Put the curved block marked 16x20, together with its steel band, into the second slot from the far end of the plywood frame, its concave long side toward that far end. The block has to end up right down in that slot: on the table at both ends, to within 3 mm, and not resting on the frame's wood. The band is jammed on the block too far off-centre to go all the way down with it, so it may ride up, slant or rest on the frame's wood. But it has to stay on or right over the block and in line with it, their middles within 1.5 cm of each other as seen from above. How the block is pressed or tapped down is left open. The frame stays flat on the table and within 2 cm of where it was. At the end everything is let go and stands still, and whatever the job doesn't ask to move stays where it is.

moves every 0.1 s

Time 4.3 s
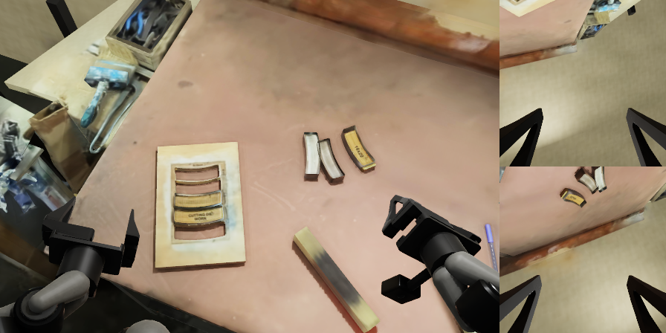C564 R568670312500561579413461530089e606702225 L442670313502536593404474513089e404705230

R501499501e500500500
R503498502500501503500e500501501
R506495504500502506500e500502502
R510492507501503510500e500503504
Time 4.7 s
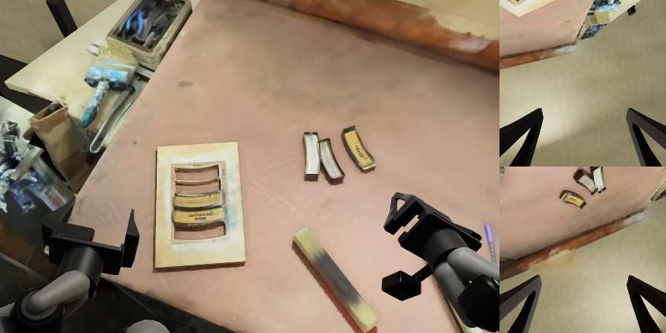C564 R569670313498562579416457532089e607702225 L442670313502536593404474513089e404705230

R514487509502504513500e500504505
R517486512502505516500e501505507
R519484514502505518500e501504509
R522483515502506520500e501505510
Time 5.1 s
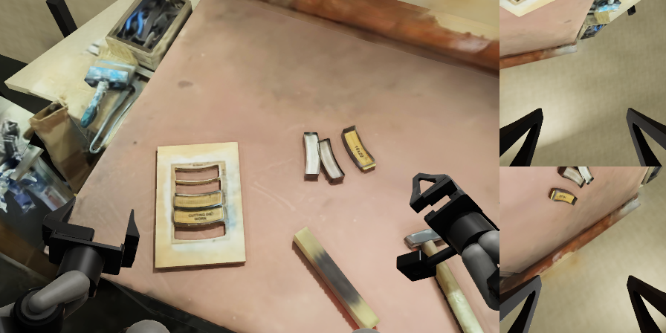C564 R576665319490560579430439537089e607703228 L442670313502536593404474513089e404705230

R526482517502507522500e501505511
R528483520502507523500e501505513
R530484522501508525500e501505515
R532486524501508527500e501505516
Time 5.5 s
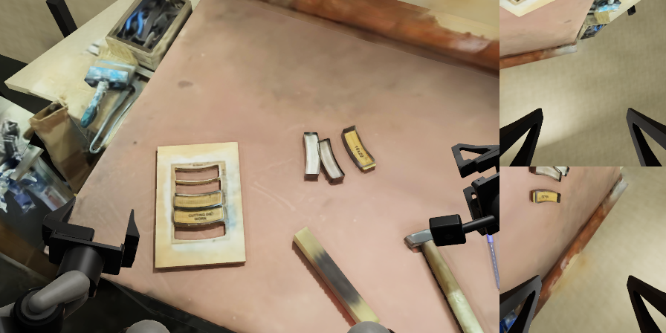C564 R587661328479555581460420544089e608705234 L442670313502536593404474513089e404705230

R534488527501508528500e501505518
R535493529499508529500e500505520
R533497531498508530500e500504522
R531500534497508529500e499503523
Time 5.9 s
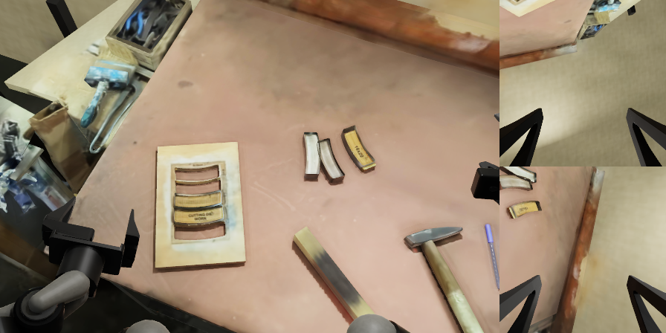C564 R601661342468547582502414550089e608706242 L442670313502536593404474513089e404705230

R528506537496508529500e499502524
R524511539494508529500e498501525
R518516540492507528500e497500527
R511521542491507526500e496498528
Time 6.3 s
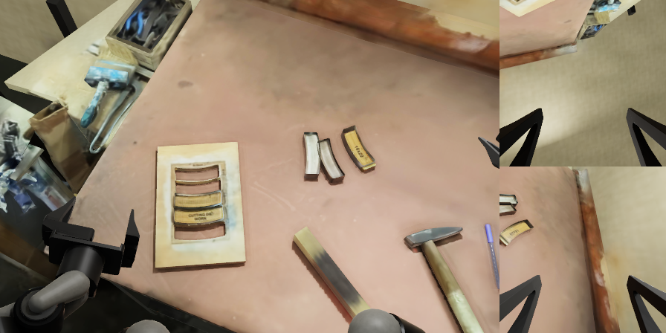C564 R611669359460543581541430558089e608706252 L442670313502536593404474513089e404705230

R503524543489507524500e495496528
R494528542487506522500e494494529
R487530541486506520500e493493529
R480532538485505517500e492491529
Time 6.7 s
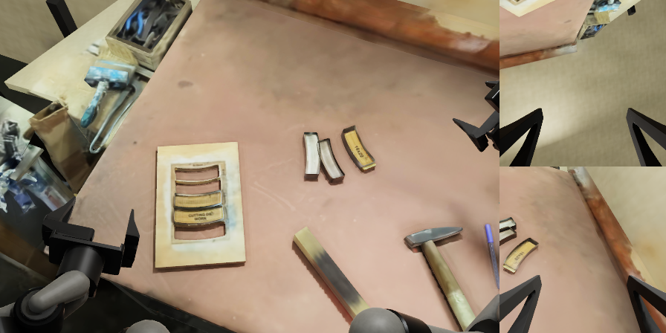C564 R608685376454548575565460565089e605704263 L442670313502536593404474513089e404705230

R474534534483504514500e491489528
R469534530482504511500e490487528
R465533525482505508500e489486526
R462532520482504505500e489485525
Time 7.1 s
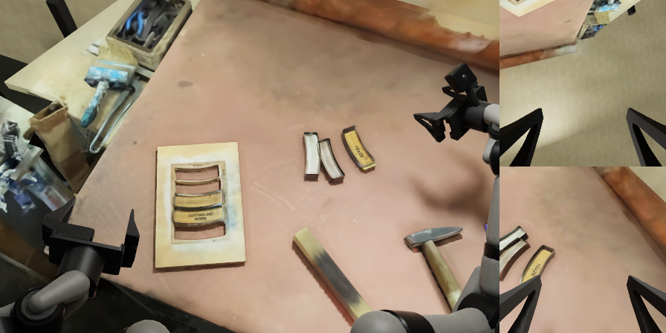C564 R596703387452561563574490566089e602699273 L442670313502536593404474513089e404705230

R462531514483504503500e488484523
R464529508483504500500e488484521
R467527503483503497500e487483520
R471524499484503495500e487482519
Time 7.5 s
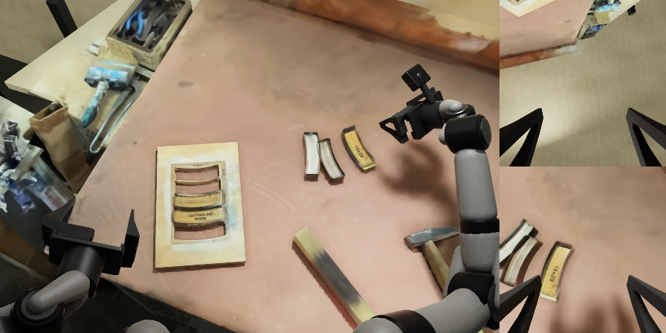C564 R583719388457577546578507562089e597693282 L442670313502536593404474513089e404705230

R475520496486504493500e488482516
R480518493487504491500e488483514
R484515491488503491500e488483513
R488512491490503490500e489484511
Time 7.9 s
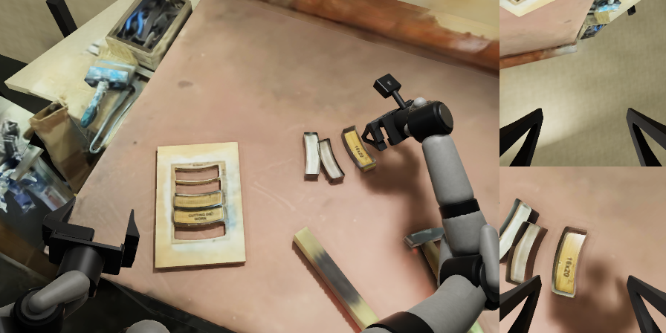C564 R576729384470590531583509555089e593686287 L442670313502536593404474513089e404705230

R492509491492503490500e489485510
R494506491493503490500e490487508
R497504491494503491500e491488507
R497502494495502493500e492490506
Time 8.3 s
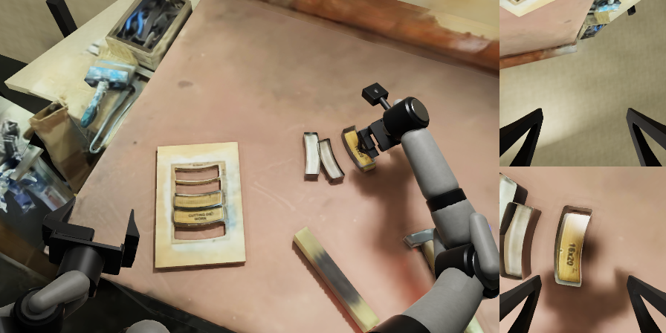C564 R576733379485596522587502550089e590682289 L442670313502536593404474513089e404705230

R498500495496502494500e493492505
R497500496497501496500e495494504
R495499498e497496502
R497499500e498498501
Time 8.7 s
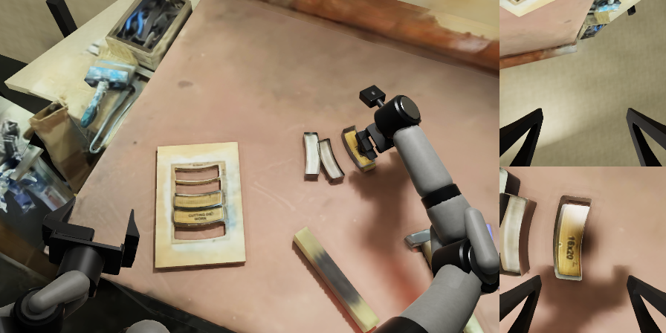C564 R576733377490598519587500548089e588680290 L442670313502536593404474513089e404705230

R497499500
R497500501
R496500501
R496500501
R496499501
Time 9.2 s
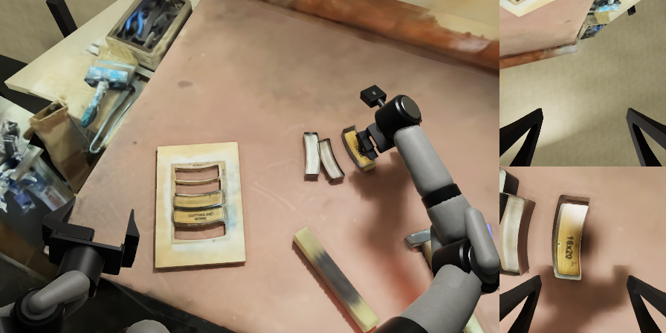C564 R576733377490598519588500548089e588680290 L442670313502536593404474513089e404705230

R496499500
R496500501
R495500501
R495500501
R495500500
R495500500
R496500500
R495500501
R495502500500498500460
R495504499500497500460
R495507499500496500460
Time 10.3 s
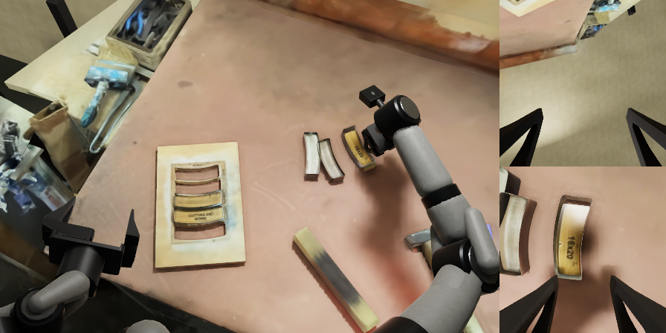C564 R576733377490598519587499549046e588680290 L442670313502536593404474513089e404705230

R497509499500496500467
R497514498499497500482
R497516498500497500495
R496517499
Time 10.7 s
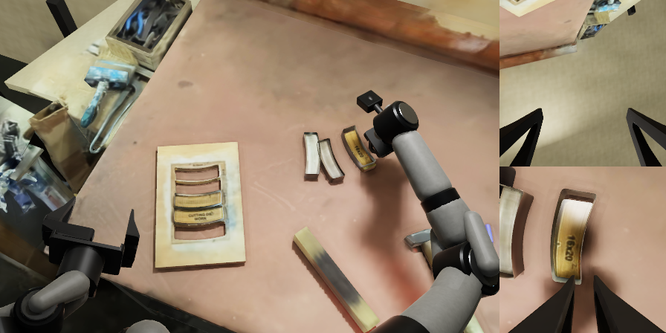C564 R576737377491598518586498552019e589682290 L442670313502536593404474513089e404705230

R496515500e499502500
R496511501e498498501
R498505501
R499502503
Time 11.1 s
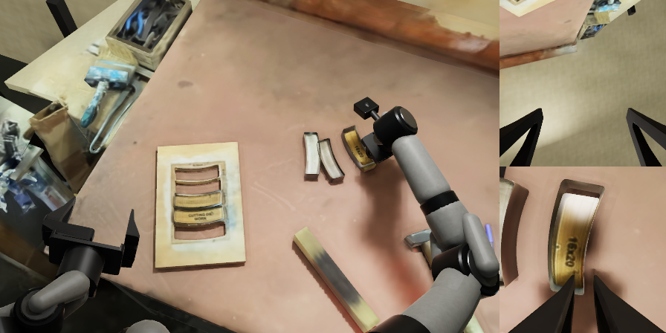C564 R576742376490598518585499552019e589683289 L442670313502536593404474513089e404705230

R498505502
R497507501
R496508501
R496509501
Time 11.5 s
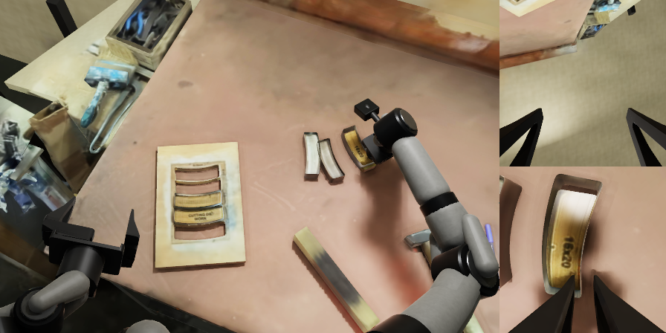C564 R577744376491598518585498552019e589684289 L442670313502536593404474513089e404705230

R495505502500499502481
R495501502500499501481e498496502
R496500502500499501494e498495502
R496501501
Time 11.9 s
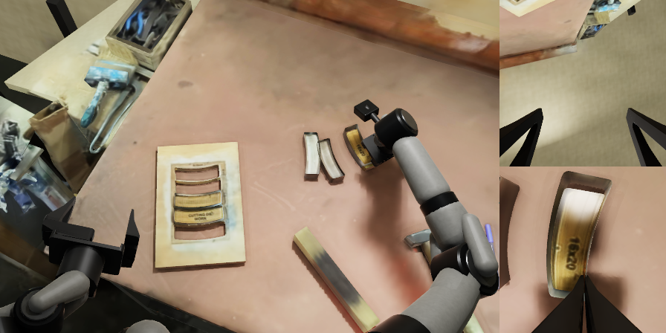C564 R577745377491598518585499552001e589683290 L442670313502536593404474513089e404705230

R496501501
R495501500
R495501500
R494501500
R494502500
R494502500
R495501500
R495501501
R494501500
R495501500
R495501500
R494502500
R494502500
R494501500
R494500501
R495493501
R495485500
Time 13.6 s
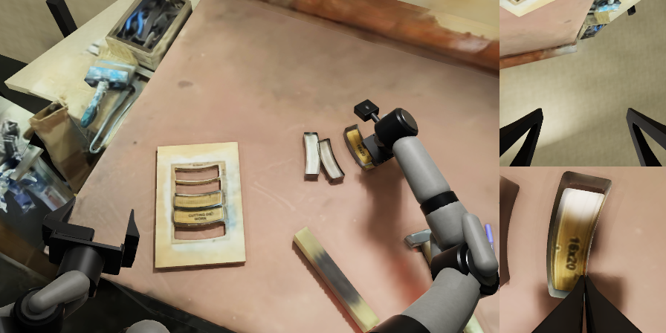C564 R576744376491598517585499553001e589682290 L442670313502536593404474513089e404705230

R495470501
R497459502
R497470503
R497487503
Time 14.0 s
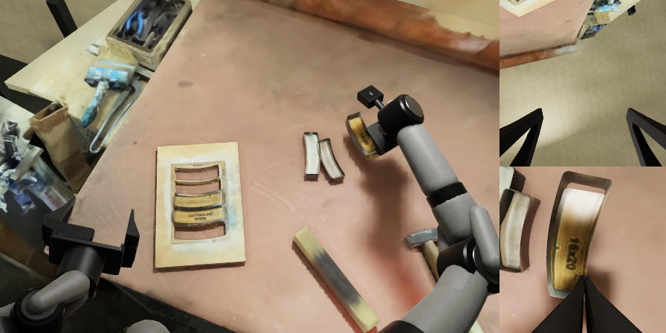C564 R576732377490598519585498553001e589675290 L442670313502536593404474513089e404705230

R497501500
R497504499
R497503499
R497502499
R496502499
R496502499
R496502499
R496502499
R496502499
R496503499
R496502499
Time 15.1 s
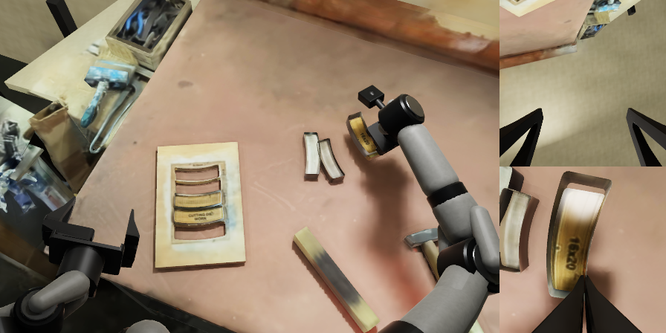C564 R576732377491598519585498553001e589675289 L442670313502536593404474513089e404705230

R496502500
R496501500
R497501500
R483496497501495501500
R469490495501489501500
R461487494501486500500
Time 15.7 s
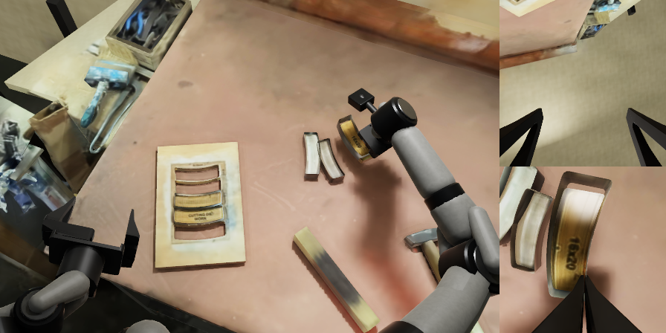C564 R570732375489598517580499559001e589675289 L442670313502536593404474513089e404705230

R476489498502492500500
R474488500503491501500
R468492497502489501500e497490500
R460491495503486500500e495488501
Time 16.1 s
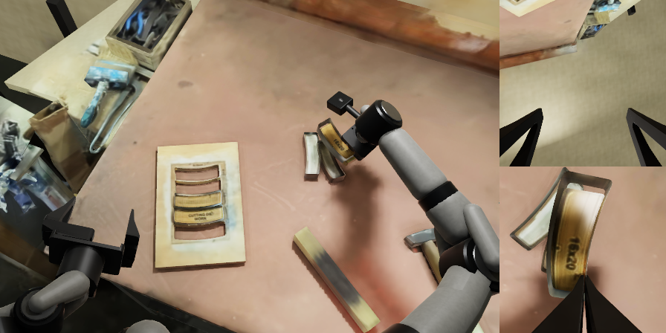C564 R559730373486598516572498570001e588672289 L442670313502536593404474513089e404705230

R474490499503491500500
R473491500503491500500
R466495496502489500500
R458495494502486500500
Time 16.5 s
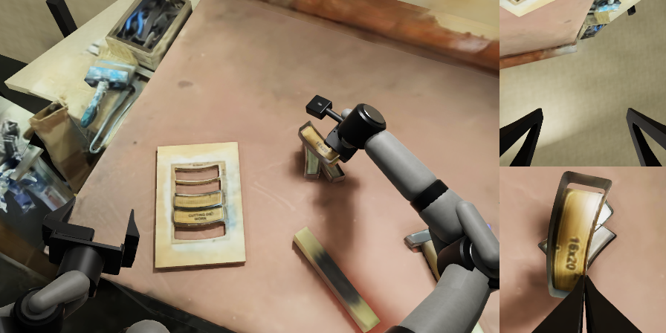C564 R548729371485597517562496578001e587671290 L442670313502536593404474513089e404705230

R470493498503490501500
R472494499503490501500
R468497496502489500500
R459496494502486500500e488492506
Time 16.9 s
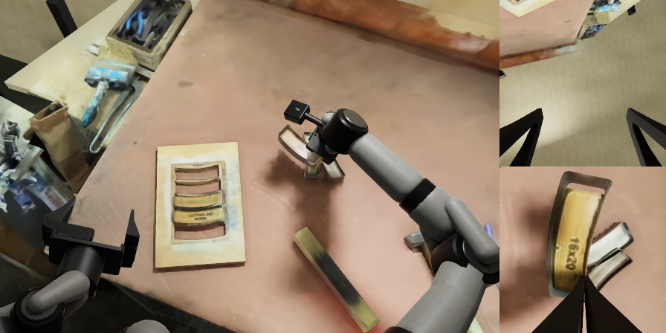C564 R537728370482597516551495586001e585670291 L442670313502536593404474513089e404705230

R467495496502489501500e490492504
R471493498503491500500
R469496498503490500500
R459498495503486500500
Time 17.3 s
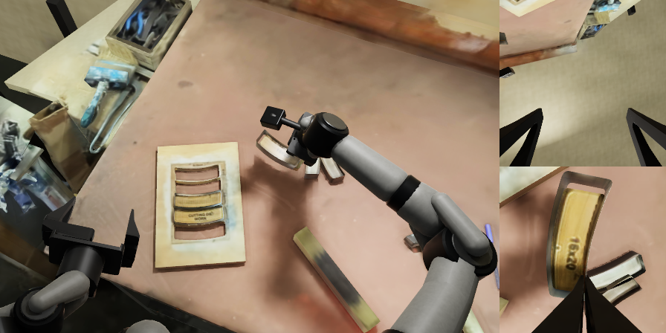C564 R525728368480597516539493592001e581669293 L442670313502536593404474513089e404705230

R470497496502490500500
R471496495502490500500
R467497496503488500500
R457500492502486501500
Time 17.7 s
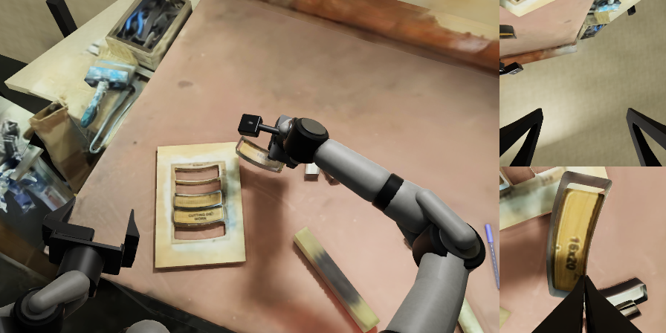C564 R514728367478596515525490596001e577669295 L442670313502536593404474513089e404705230

R469498494501490501500
R473498496502491500500
R469499496503489500500
R458501493502486500500
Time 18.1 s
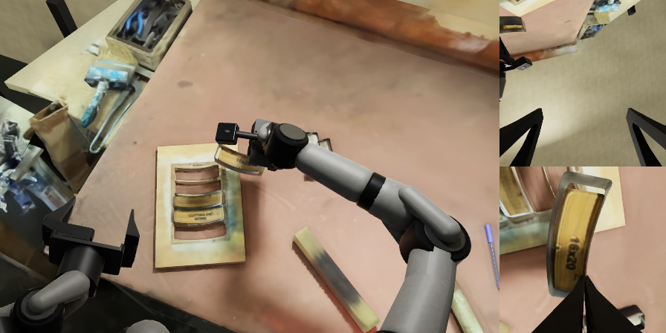C564 R502729365476596514512489599001e572669298 L442670313502536593404474513089e404705230

R471500494501490500500
R473500496502491500500
R470502496502489500500
R462504492501487500500
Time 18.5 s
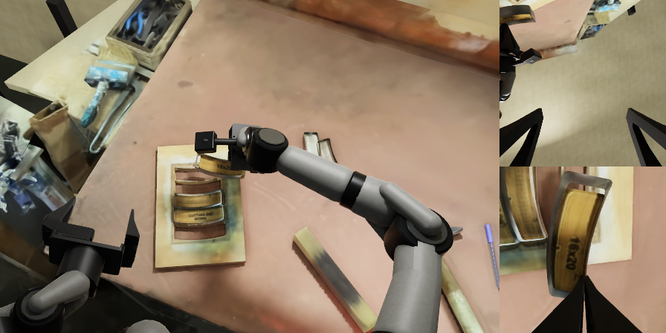C564 R491731363475596512498487599001e566670300 L442670313502536593404474513089e404705230

R471501494501491500500
R478501497502493500500
R481503498502493500500
R481504496501493500500
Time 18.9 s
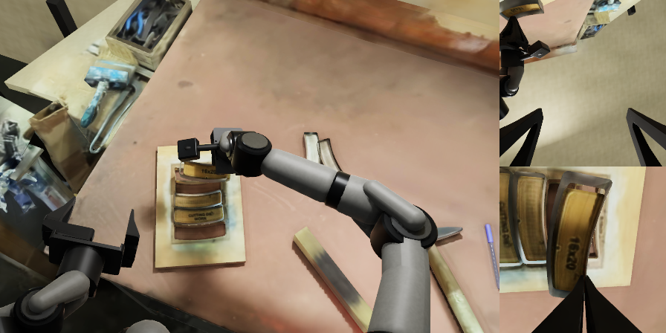C564 R483732362474596512489485598001e561671302 L442670313502536593404474513089e404705230

R482503495500494500500
R486503497500495500500
R489503498500496500500
R490502497501496500500
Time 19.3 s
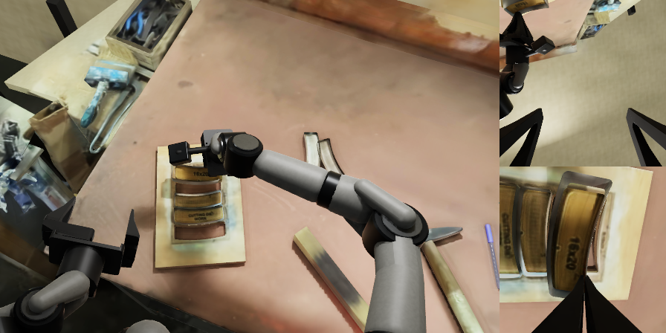C564 R479733361473596511483485597001e558671303 L442670313502536593404474513089e404705230

R490502497501496500500
R489502497500496500500
R489501498500496501500
R492501498
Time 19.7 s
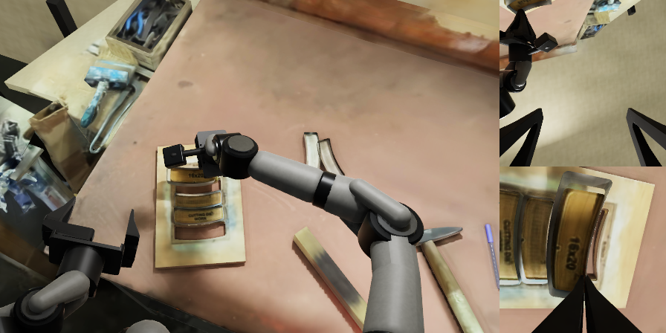C564 R476733361473596510479484597001e557672303 L442670313502536593404474513089e404705230

R496501498
R497501499
R497500499
R497500499
R497500499
R497501499
R498501499
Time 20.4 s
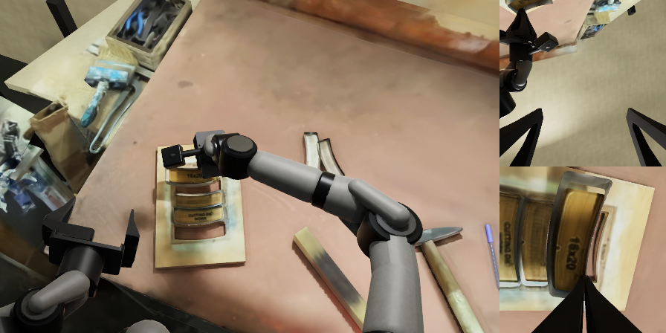C564 R475734361472596510479484596001e557672303 L442670313502536593404474513089e404705230

hold
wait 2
R504508496500501500500
R508514493500502500500
R507513493
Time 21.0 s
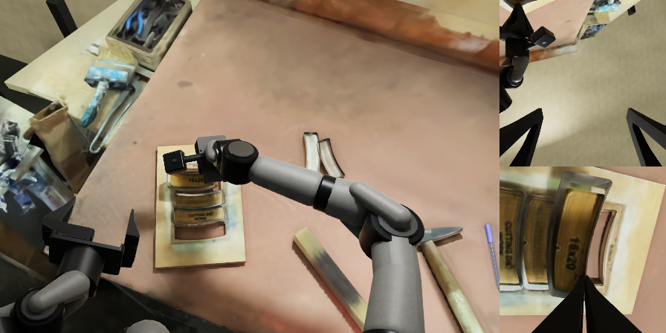C564 R476737359473596510479484596001e558673303 L442670313502536593404474513089e404705230

R505510498
R501509500
R500508499
R500506499
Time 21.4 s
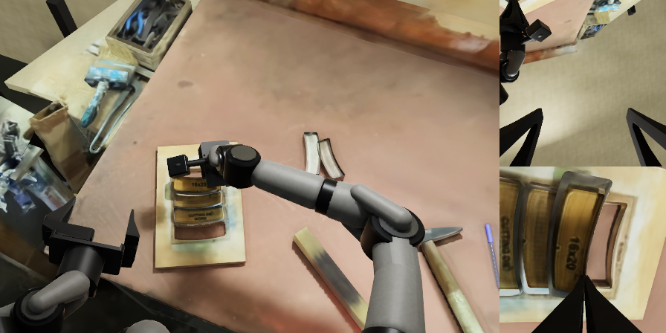C564 R477740358473596510480485597001e559675303 L442670313502536593404474513089e404705230

R501501499
R501500498
R501500497
R502501496
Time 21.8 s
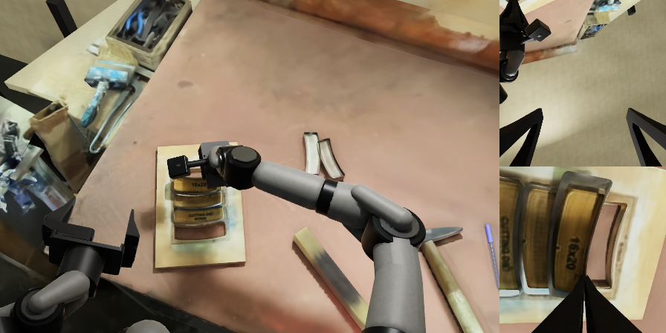C564 R477740358472596511480484597001e559676303 L442670313502536593404474513089e404705230

R502503496497499502500
R502505497495499502500
R502506498493499503500
R502506500492500503500
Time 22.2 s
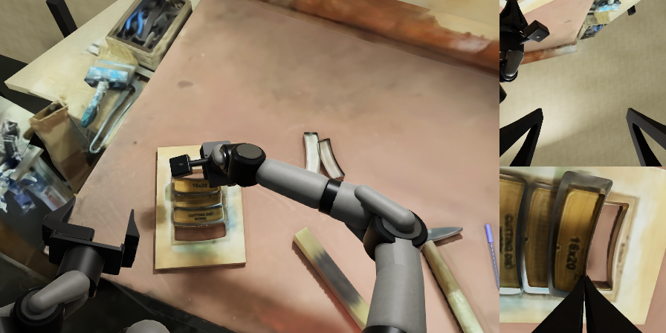C564 R478741358469595505478488597001e560676303 L442670313502536593404474513089e404705230

R502508500492501503500
R503510500493501503500
R503509500496501502500
R503509499
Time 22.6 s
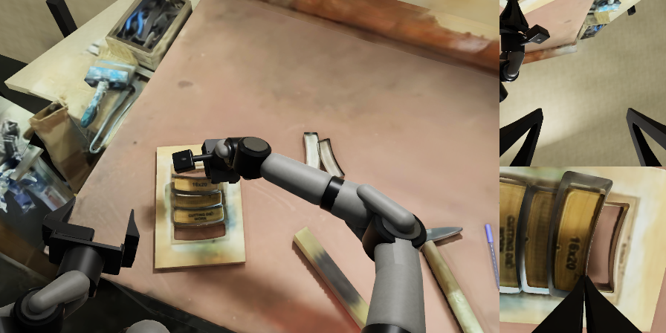C564 R478741358466594500478492597001e560678303 L442670313502536593404474513089e404705230

R503508498
R503508497
R503508497
R502508497
R502508497
R503508497
R503508497
R503508497
R502508497
R502508497
R502508497
R501504499
R500500500
R501499501498501500522
R501498501499501500522
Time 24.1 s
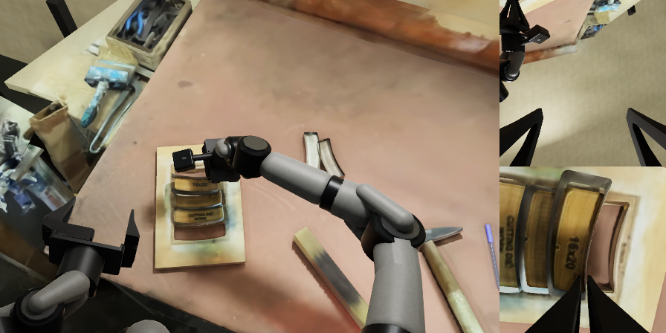C564 R478742359466594499479494598013e560678303 L442670313502536593404474513089e404705230

R501502499497502500516
R499505498495503500500
R500508498495504500500
R500507497496503500500
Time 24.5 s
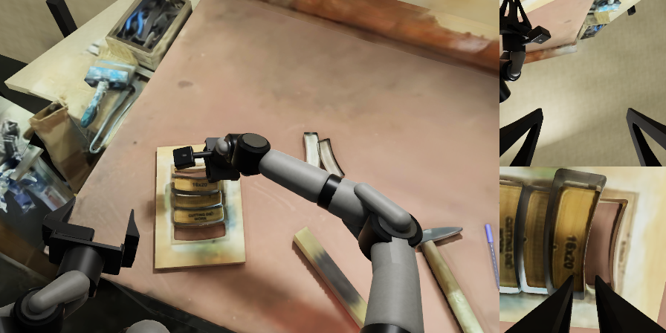C564 R478742359467594496482497598022e559678303 L442670313502536593404474513089e404705230

R500509496497501500500
R501512496
R502514496
R502515494
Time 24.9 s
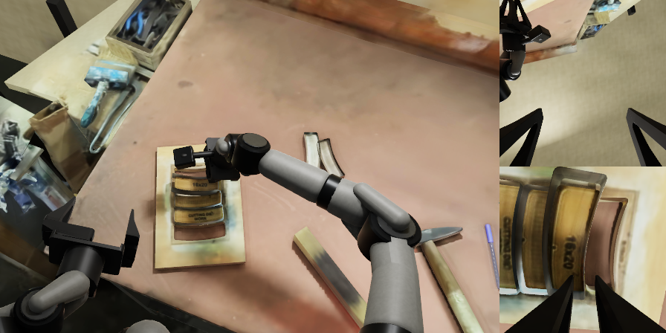C564 R478743359466594496482498598022e558678303 L442670313502536593404474513089e404705230

R502513494
R502512494
R502512494
R502511494
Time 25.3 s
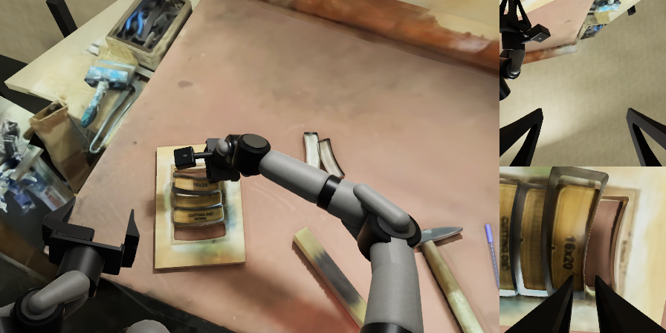C564 R478743359466594496482497598022e558679303 L442670313502536593404474513089e404705230

R502511494
R501510494
R501510494
R502510495
R502509495
R502509495
R502509495
R502509495
R502509495
R501508495
R501508495
R502508495
R502508495
R501508495
R501508495
R502508495
R499500497
R496492499
R493489497499500498500
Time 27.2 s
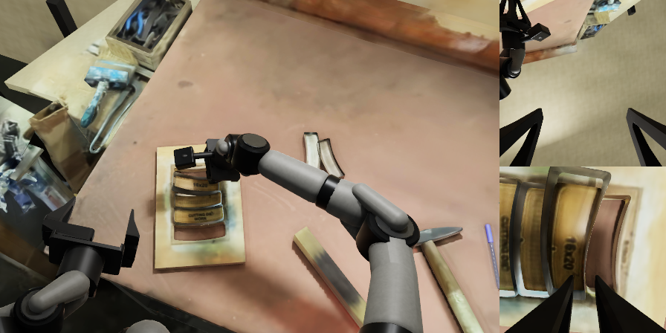C564 R478744359467594495483499598022e557678304 L442670313502536593404474513089e404705230

R490486496501500496500
R477483495501504495500
R467481496502508495500
R470484496502506498500
